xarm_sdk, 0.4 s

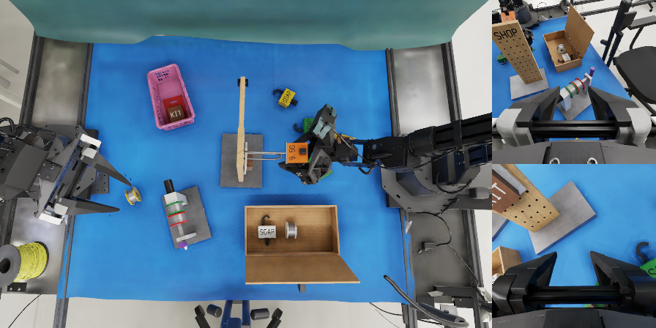R 32 -122 47, 11 78 -62, 83 -42 -37, 50. L -94 213 248, -31 -84 -44, -94 35 1, 43. Camera -132 -15 771, 19 0 -98, 2 -100 1
right.set_servo_cartesian([31.7, -122.2, 46.6, -149.1, -43.7, 40.9])
right.set_gripper_position(658)
left.set_servo_cartesian([-93.8, 212.9, 248.1, 179.0, -64.1, -109.4])
left.set_gripper_position(558)

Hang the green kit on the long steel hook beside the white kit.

right.set_servo_cartesian([35.4, -135.9, 49.3, -157.5, -27.4, 40.3])
right.set_gripper_position(660)
left.set_servo_cartesian([-93.7, 212.9, 248.0, 179.1, -64.1, -109.4])
left.set_gripper_position(557)
